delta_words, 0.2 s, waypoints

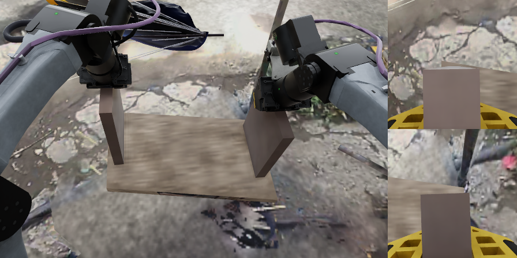R 158 516 418, -16 87 46, 99 11 12, 24. L -194 479 452, -16 87 47, 99 11 12, 24. Camera 704, -1 83 55, 100 2 0

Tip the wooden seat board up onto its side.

R right 7 up 36 near 16 tipaway 10 tipleft 3 close 24 L right 8 up 53 near 24 tipaway 8 tipleft 3 close 24
